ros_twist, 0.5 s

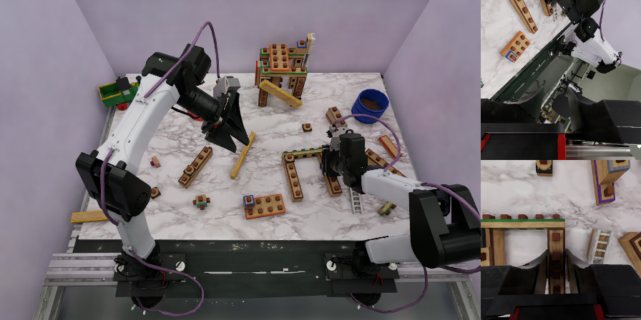R 326 -256 25, 69 8 -72, 13 -99 1, 31. L 244 48 299, -22 -80 -56, -12 -55 83, 50. Camera -107 49 848, 48 -1 -88, -1 -100 0

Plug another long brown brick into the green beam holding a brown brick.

right_twist: {linear: {x: 0.001, y: 0.001, z: -0.001}, angular: {x: 0.00, y: 0.00, z: 0.01}}
right_gripper: {position: 0.000}
left_twist: {linear: {x: 0.000, y: 0.000, z: 0.000}, angular: {x: 0.00, y: 0.00, z: 0.00}}
left_gripper: {position: 0.050}
